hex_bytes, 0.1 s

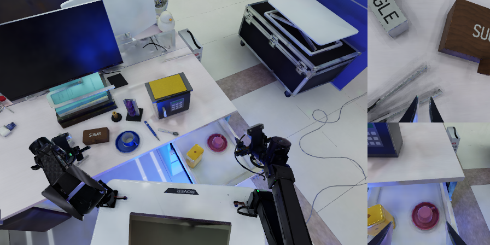R 266 732 352, -34 50 80, 92 1 39, 55. L -452 819 295, -9 90 42, 89 -11 43, 12. Camera 873, 2 87 50, 100 -2 0

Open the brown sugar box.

8008008008008008006027F48DD8677D29108DEF9F
